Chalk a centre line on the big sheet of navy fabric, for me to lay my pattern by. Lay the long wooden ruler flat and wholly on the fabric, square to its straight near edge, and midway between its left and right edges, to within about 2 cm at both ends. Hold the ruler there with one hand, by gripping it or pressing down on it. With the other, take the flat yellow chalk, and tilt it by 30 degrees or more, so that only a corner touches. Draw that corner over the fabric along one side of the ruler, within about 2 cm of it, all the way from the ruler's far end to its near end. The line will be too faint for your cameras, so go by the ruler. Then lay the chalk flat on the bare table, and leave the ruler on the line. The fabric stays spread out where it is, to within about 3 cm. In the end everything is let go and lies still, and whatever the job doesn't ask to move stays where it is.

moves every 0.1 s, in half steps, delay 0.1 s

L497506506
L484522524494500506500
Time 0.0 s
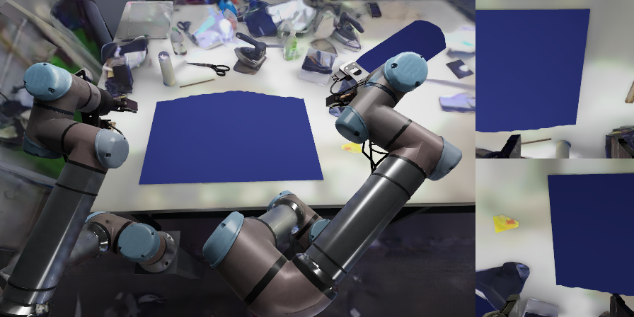C561 R587657387503587549400502501087 L406659387502587549400503500087

L460546551487502510500
L430580578480502517500
L393618602472504519500
L352656615465504520500
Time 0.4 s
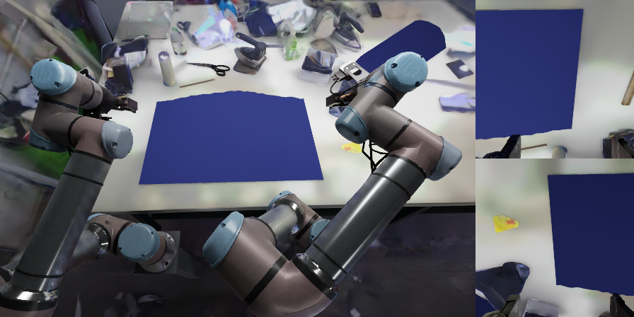C561 R587657387503587549400502501087 L402664392499590545400499500087

L372634591471504514500
L339664585466504513500
L308696571463506508500
L340662552471504506500
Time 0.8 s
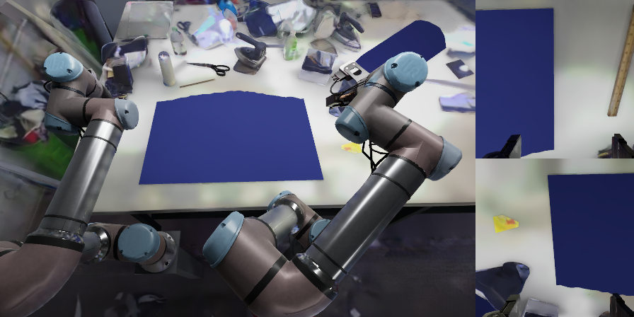C561 R587657387503587549400502501087 L386682404493594532400492502087

L310696535466506501500
L358648518475504501500
L329682501470506497500
L308710478470506492500
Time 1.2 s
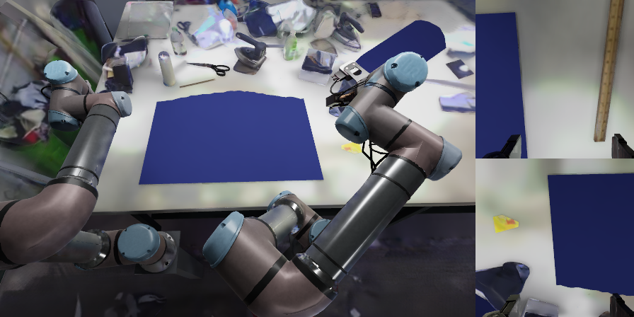C561 R587657387503587549400502501087 L365703409492598519401491506087

L342672476475506494500
L333690456476506491500
L344686443478504490500
L358676435481504488500
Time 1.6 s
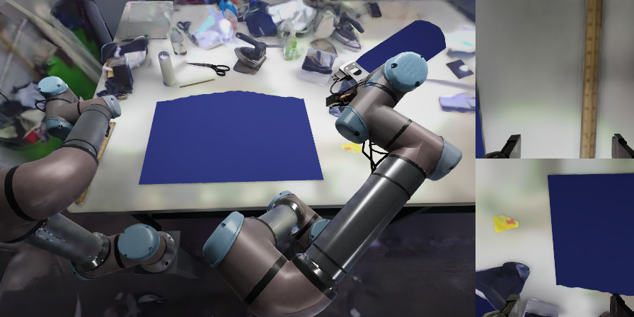C561 R587657387503587549400502501087 L345726407495600508401494509087

L385644442485502490500
L424600457490502492500
L454560473494502494500
L476530486
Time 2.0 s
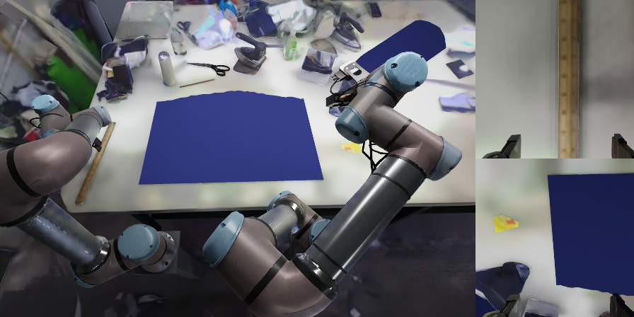C561 R587657387503587549400502501087 L330744400499600501401499511087

L487514494
L493506500
L496502500
hold
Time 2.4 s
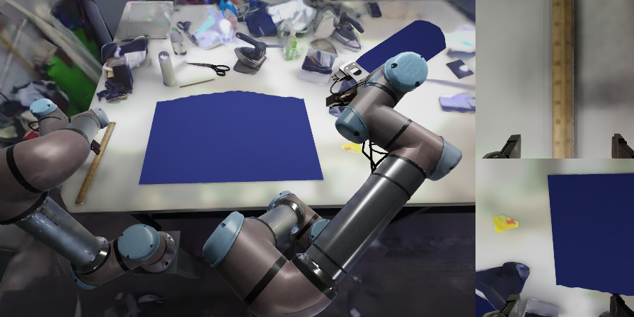C561 R587657387503587549400502501087 L328747398500600500401501511087

hold
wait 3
L503512501501500502492
L502524499501500502492
L502524499500500500492
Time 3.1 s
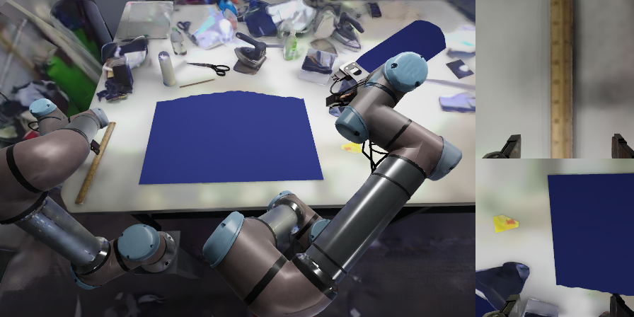C561 R587657387503587548400502501087 L328747399500600500401500511087

L502534496
L502538496498500501484
L502544496498500501486
L502540496498500501486
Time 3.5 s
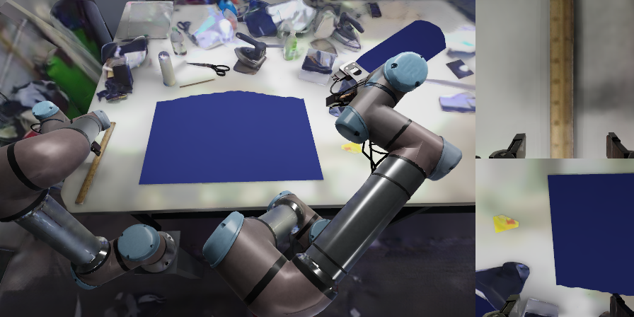C561 R587657387503587548400502501087 L328750399500600500401500511079

L502542496500500500478
L502544496500500500488
L502540496500500500492
L502540496499500498490
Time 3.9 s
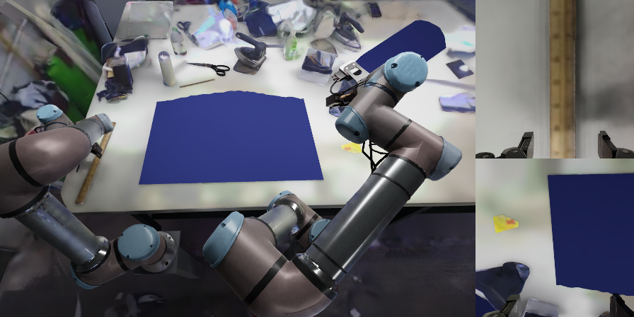C561 R587657387503587548400502501087 L328755399500600500401500511062

L502538496
L502536496
L501534497
L501530497
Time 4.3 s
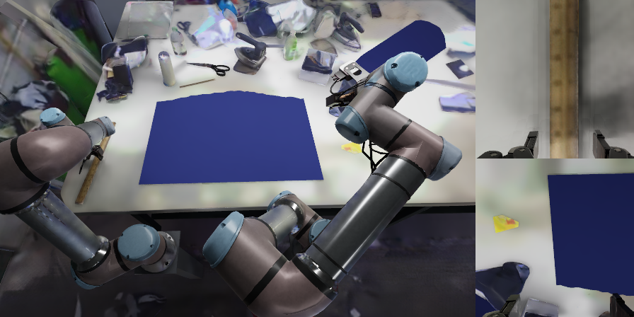C561 R587657387503587548400502501087 L328759399500600500401500511056

L501526497
L501518497
L502512496
L502508496500500500460
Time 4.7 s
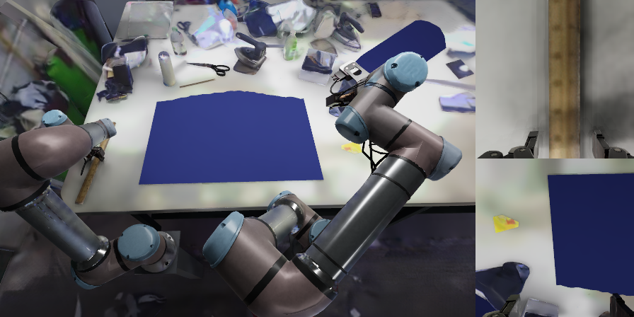C561 R587657387503587548400502501087 L328762399500600500401500511056

L502504496500500500460
L502502496500500500460
hold
L501500497498500501460
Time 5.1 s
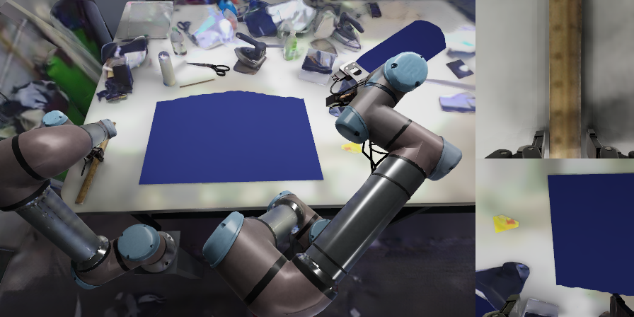C561 R587657387503587548400502501087 L328763398500600500401500511037

L500498500500500500469
L501486497498500501469
L500478500500500500469
L500466500
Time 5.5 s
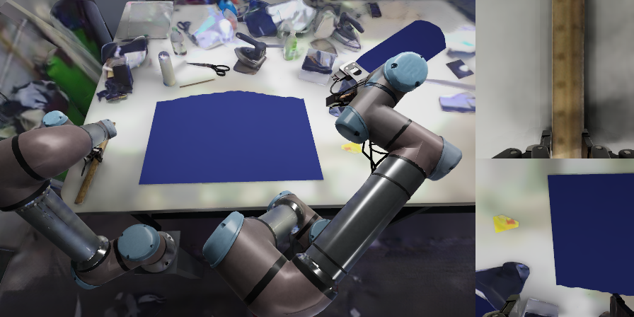C561 R587657387503587548400502501087 L328763398500600500401500511031

L498458501
L499456503
L499452503
L499450503
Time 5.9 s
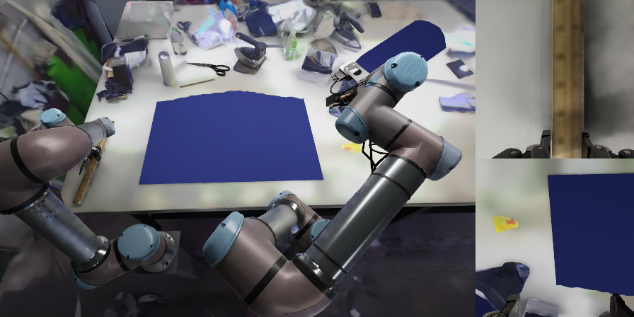C561 R587657387503587548400502501087 L329759398500600500401500511031

L499454503
L498460501
L498464501
L498474501
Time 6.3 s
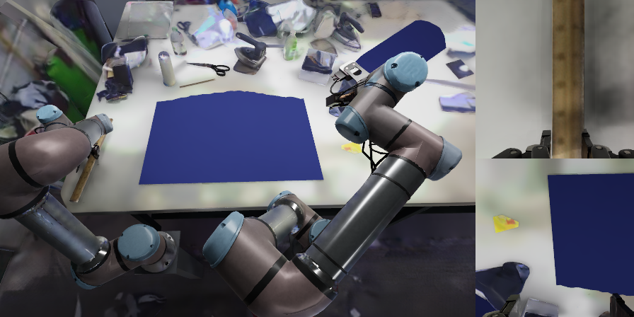C561 R587657387503587548400502501087 L329754398500600500401500511031

L498480504
L498486504
L498490504
L499492503
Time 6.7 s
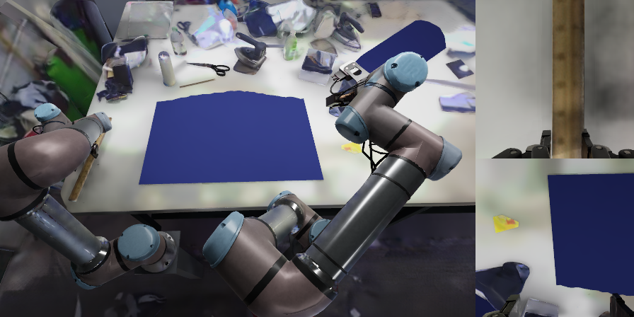C561 R587657387503587548400502501087 L329752398500600500401500511031

L498494501
L498494501
hold
hold
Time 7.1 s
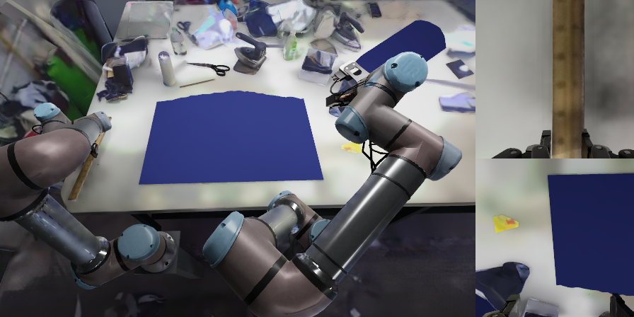C561 R587657387503587548400502501087 L328751398500600500401500511031

hold
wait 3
L507502508
L529502529
L564504562500498500490
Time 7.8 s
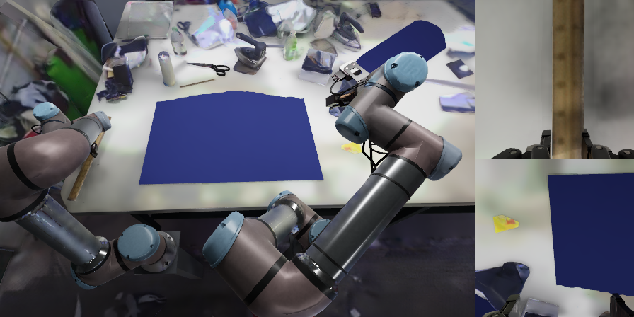C561 R587657387503587548400502501087 L328751398500600500401500511031

L609504603500496500490
L659506636
L712506663500494500490
L679506631
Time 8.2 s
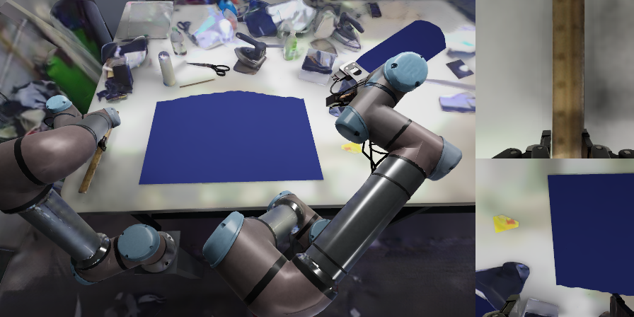C561 R587657387503587548400502501087 L340751409500600501400500510031

L719506640500494500490
L761506641498494501490
L718506611
L767506612498494501490
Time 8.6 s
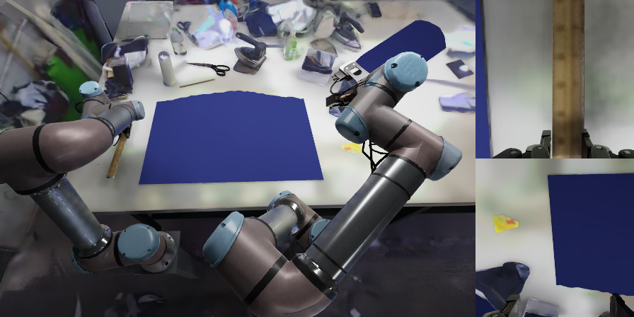C561 R587657387503587548400502501087 L365751427500600501400500508031

L702506576
L756506577500494500490
L695506552
L757508551500494500490
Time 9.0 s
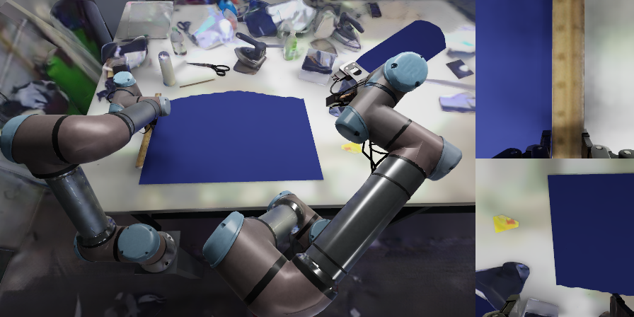C561 R587657387503587548400502501087 L393752438500600500400500505031

L699506534
L759508527499494498490
L801508511
L750508504
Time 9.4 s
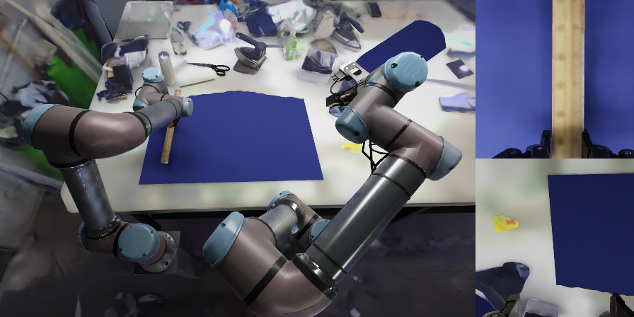C561 R587657387503587548400502501087 L421752443500600500400500503031

L779508485500494500490
L703506483
L726508467
L734508453498496501490
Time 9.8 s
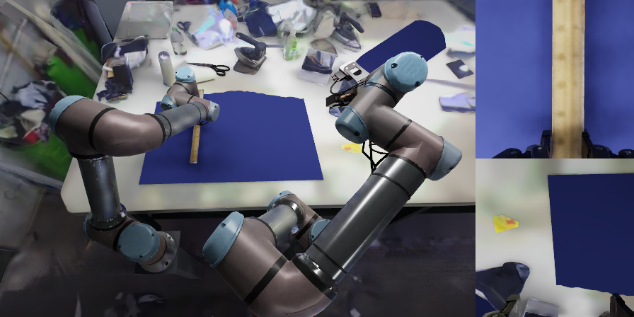C561 R587657387503587548400502501087 L452753443500600500400500501031

L737508442
L716508441498496501490
L667506449
L610506463
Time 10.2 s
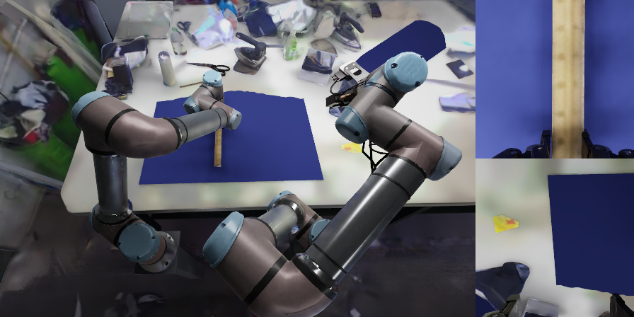C561 R587657387503587548400502501087 L479753437500600500400500500031

L565504476
L534504487
L517504493
L507504496
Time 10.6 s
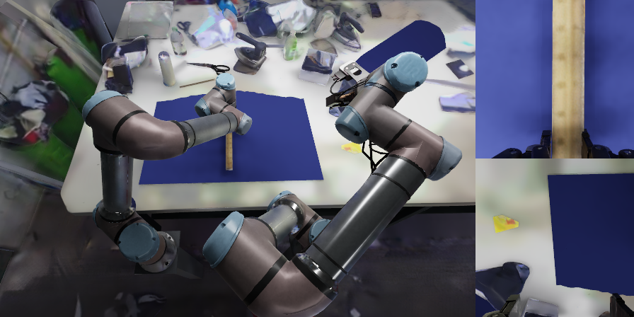C561 R587657387503587548400502501087 L489753434500600500400500499031

L503504498
hold
hold
hold
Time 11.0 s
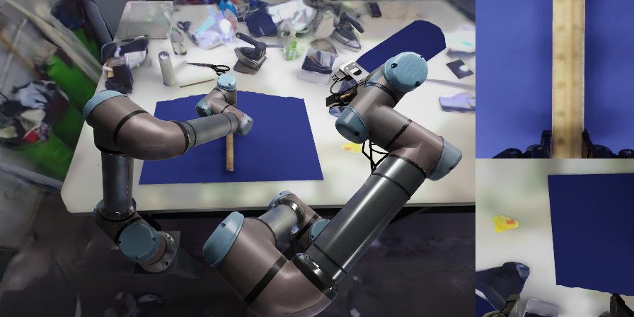C561 R587657387503587548400502501087 L490754434500600500400500499031

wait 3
L501510502
L501522502
L502532503
L501536502
L498540501
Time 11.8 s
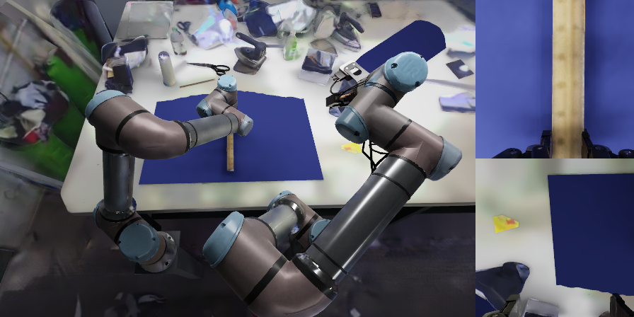C561 R587657387503587548400502501087 L491756434500600500400500499031

L497536499
L497530499
L497522499
L497516499
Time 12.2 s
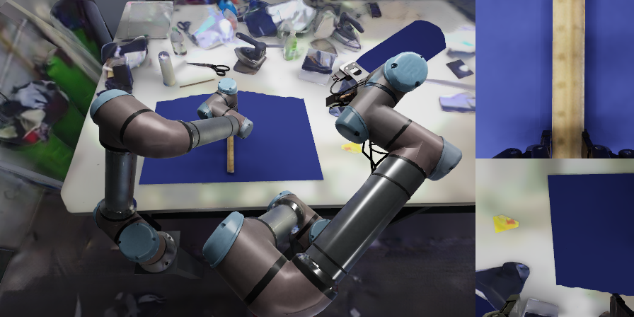C561 R587657387503587548400502501087 L491760434500600500400500499031

L499510498500500500520
L499506498500500500520
L499500498500500500520
L499496498500500500520
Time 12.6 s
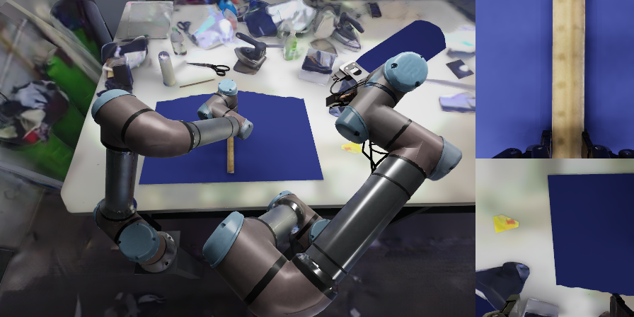C561 R587657387503587548400502501087 L491761434500600500400500499032

L499484498500500500517
L499472498
L499462498
L500458500508512493500
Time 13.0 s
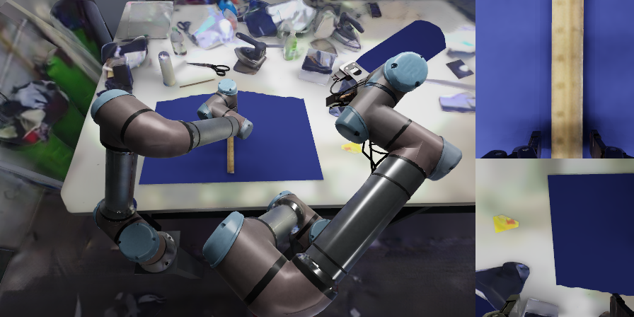C561 R587657387503587548400502501087 L490760434500600500400500499050

L501460502515524486500
L501470502522536478500
L501480502527544475500
L501488502529548471500
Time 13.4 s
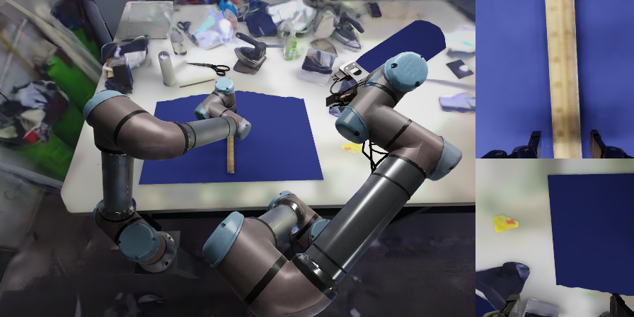C561 R587657387503587548400502501087 L491756434505600504400505507050

L501492502529550471500
L501494502531552470500
L500496500531552470500
L500496500531552470500
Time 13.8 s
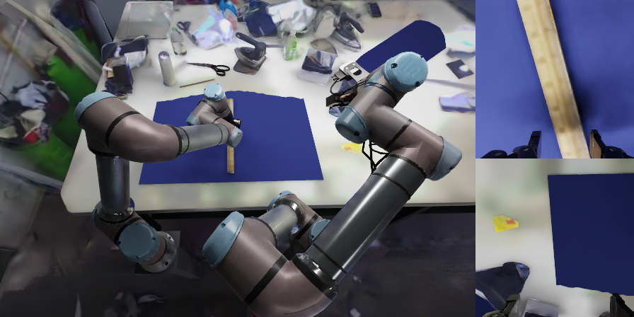C561 R587657387503587548400502501087 L491755434519597514405514528050

L500496500532552472500
L500496500532552472500
L500498500532552472500
L499500498529552471500
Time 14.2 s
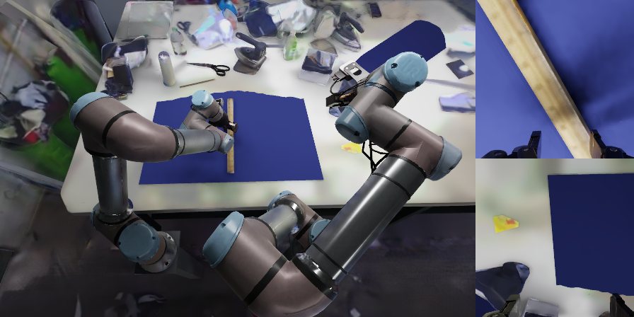C561 R587657387503587548400502501087 L491755435534592520416520550050

L499500498529552471500
L499500498529550471500
L499500498531550470500
L499500498531550470500
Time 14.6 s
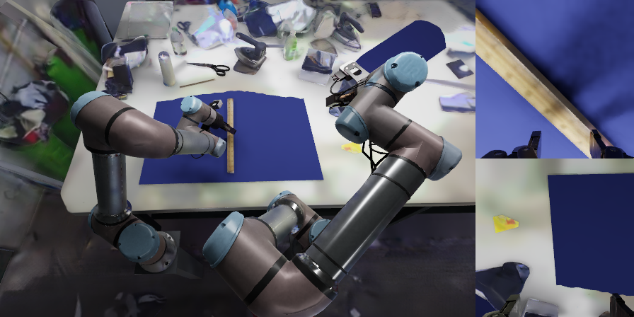C561 R587657387503587548400502501087 L491755435550584522432522570050

L499500498531552470500
L498500497532552472500
L498498497532552472500
L499498498532552472500
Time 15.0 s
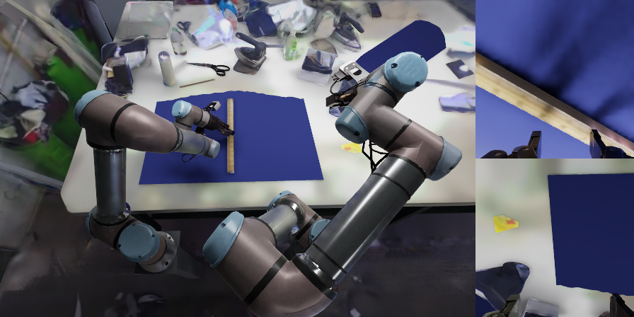C561 R587657387503587548400502501087 L491755434564574520451520585050

L499498498531552470500
L499498498531552470500
L497498499531552470500
L497498499531550470500
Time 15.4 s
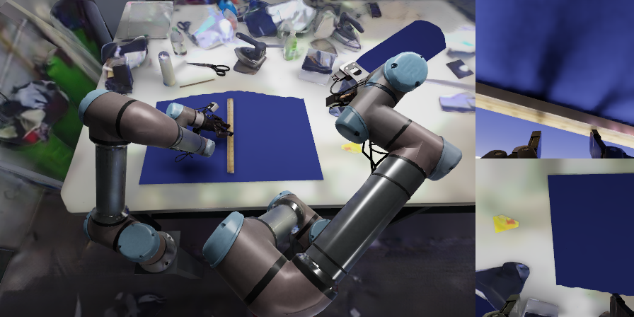C561 R587657387503587548400502501087 L491755434576563513473513595050

L497498499531550470500
L497502499524538477500
L497504499516526484500
L498506501508514490500
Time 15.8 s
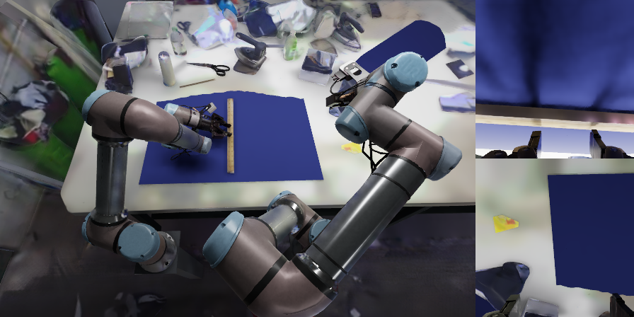C561 R587657387503587548400502501087 L491755434585553504494503600050

L500508500504508495500
L500508500
L500508500
L500508500
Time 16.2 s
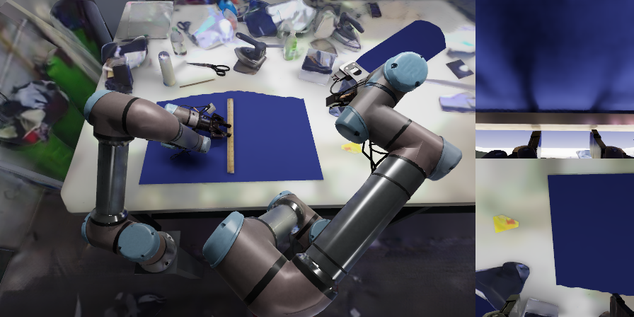C561 R587657387503587548400502501087 L491756434587550501498500600050

L500508500
L499508503
L499508503
L499506503
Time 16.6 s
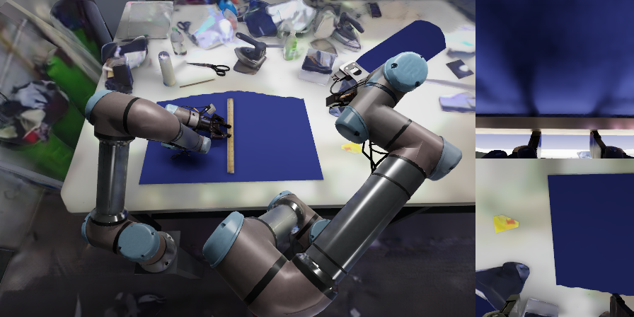C561 R587657387503587548400502501087 L491757434587550501499500600050

L499506503
L500506500
L500508500
L500510500
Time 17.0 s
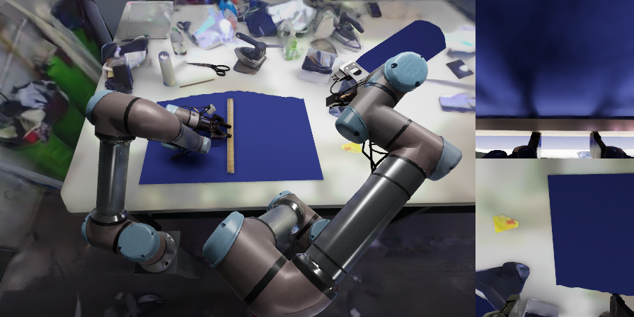C561 R587657387503587548400502501087 L491757434587550501499500600050

L498510501
L498510501
L498510501
L497508499
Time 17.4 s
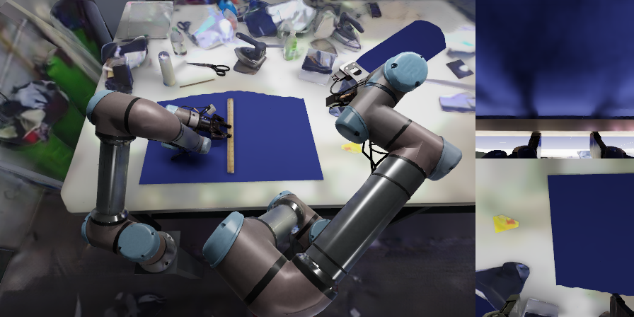C561 R587657387503587548400502501087 L491757434587549501499500600050

L497508499
L497508499
L497508499
L497508499
L497508499
L497508499
L497508499
L497508499
L497508499
L497508499
R504502502498502501500 L497508499
R515506510495506507500 L497508499
R534512522489512513500 L497508499
R553522536484520524500 L497508499
R579534551477528532500 L497508499
R602550563468538540500 L497508499
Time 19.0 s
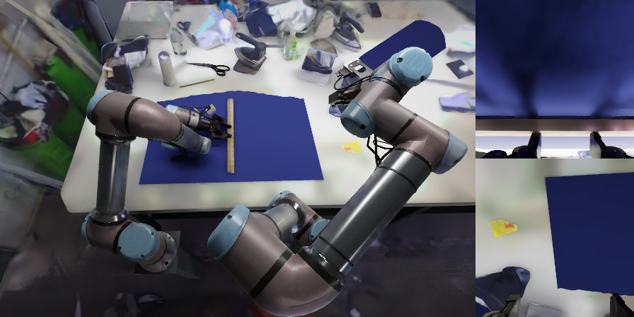C561 R590658390500589545400497505087 L491757434587549501499499600051

R623568576461546548500 L497508499
R642590584454552552500 L497508499
R657614589447558556500 L497508499
R666640590442562559500 L497508499
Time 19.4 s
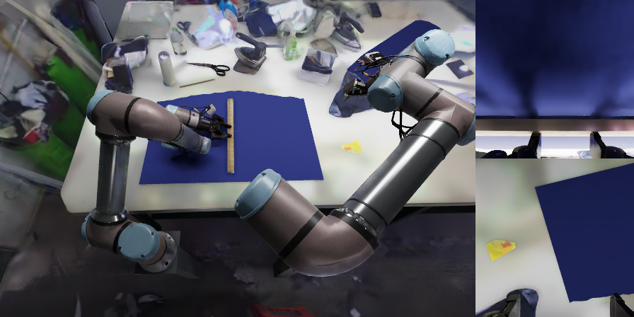C561 R604666398489594532405481524087 L491757434587549501499499600051

R673664586438566560500 L497508499
R632634564450550545500 L497508499
R631652558447552545500 L497508499
R630670551445552544500 L497508499
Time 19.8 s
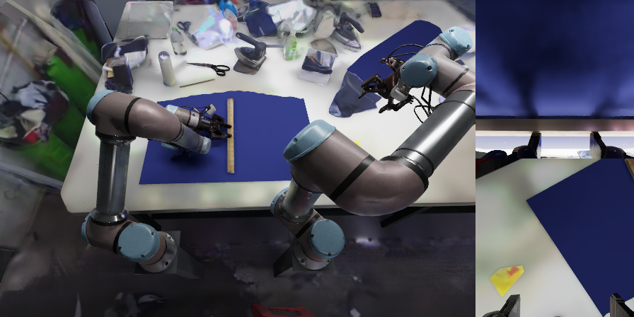C561 R623682408473595514421469553087 L491757434587549501499499600051

R635698548437556546500 L497508499
R606662535450544537500 L497508499
R602678528447544536500 L497508499
R594688519444542535500 L497508499
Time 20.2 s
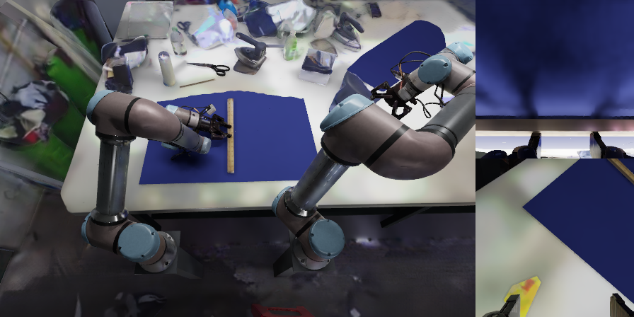C561 R638703414457590500440472574087 L491757434587549501499499600051

R591706514440542535500 L497508499
R583712507440542535500 L497508499
R572706500442538532500 L497508499
R556684493449534528500 L497508499
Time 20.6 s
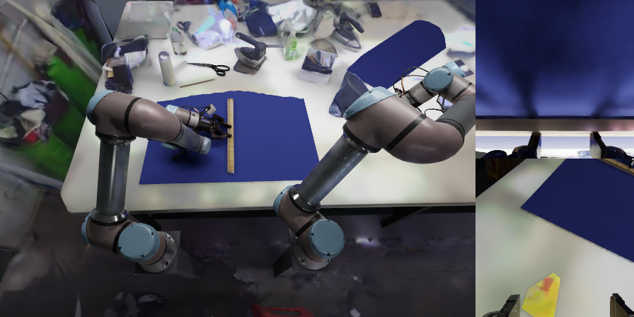C561 R649726416444582488457483589087 L491757434587549501499499600051

R541654490458526523500 L497508499
R527614491468520516500 L497508499
R517574493481512511500 L497508499
R510542497488506507500 L497508499
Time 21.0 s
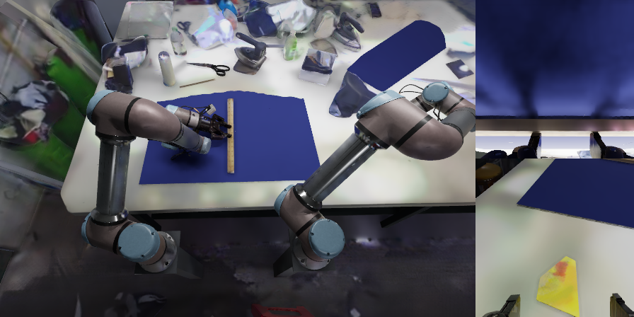C561 R654745416434573481469497595087 L491757434587549501499499600051

R505522497495504503500 L497508499
R503510498 L497508499
R502506499 L497508499
L497508499
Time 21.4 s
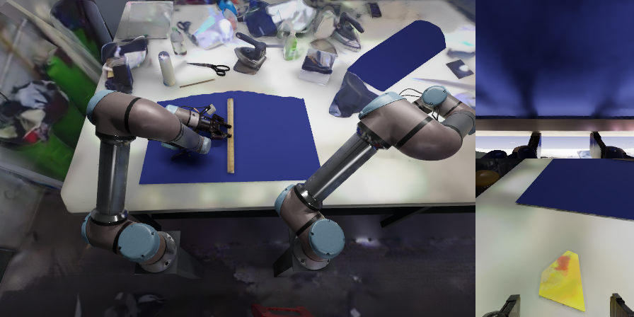C561 R655749415432571480471500596087 L491757434587549501499499600051

L497508499
L497508499
L497508499
L497508499
L497508499
L497508499
L497508499
L497508499
R492506498 L497508499
R484514496 L497508499
R475522494500500500495 L497508499
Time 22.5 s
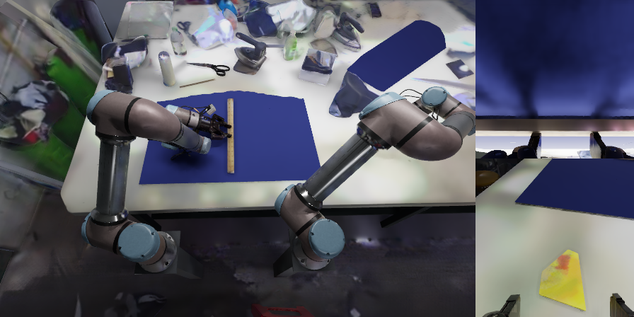C561 R655750415432571480472500596087 L491757434587549501499499600051

R470524492500500500495 L497508499
R465526492500498500495 L497508499
R471522494 L497508499
R470524492500500500495 L497508499
